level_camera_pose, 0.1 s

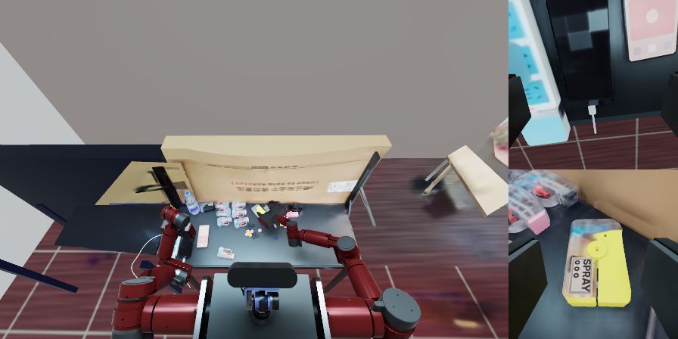R 33 1169 667, -51 59 63, 78 0 63, 53. L -404 1118 480, 1 100 1, 99 -1 -13, 78. Camera 1241, -1 76 65, 100 2 0
R508792417449559563578500563053 L399780370501600501599499487078

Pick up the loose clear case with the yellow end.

R508792417449559563578500563052 L408781373500600503591501458078
